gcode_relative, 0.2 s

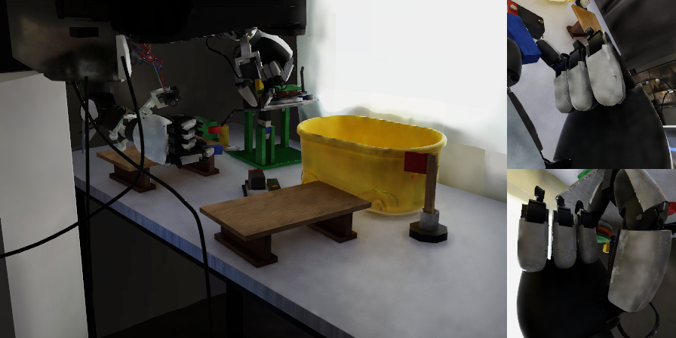R 429 129 172, -16 22 -96, -98 6 18, 9, tips 34 92 72, 35 57 76, 22 77 10, 38 76 -3, 52 74 -17. L 284 122 94, 76 -16 -63, -20 -98 1, 16, tips 33 -89 72, 34 -46 74, 21 -71 12, 36 -70 -1, 51 -70 -13. Camera -400 -886 438, 60 74 -30, 78 -63 0

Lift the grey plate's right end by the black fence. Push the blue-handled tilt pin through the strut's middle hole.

T1 G91 G1 X0.3 Y2.1 Z5.4 A-2.1 B0.3 C0.0 S0.0
T2 G91 G1 X23.0 Y16.3 Z3.5 A-0.3 B-1.1 C1.2 S0.0
